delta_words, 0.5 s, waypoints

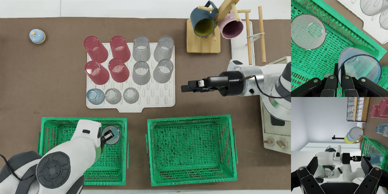R 124 561 90, -100 -1 -9, -1 100 2, 87. L -147 743 -82, 10 99 7, 82 -12 56, 7. Camera 879, 2 99 11, 100 -2 0

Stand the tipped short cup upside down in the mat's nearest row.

R left 53 up 7 away 1 tipnear 1 tipright 1 open 1 L right 16 up 134 away 52 tipaway 10 cw 9 tipright 30 close 6
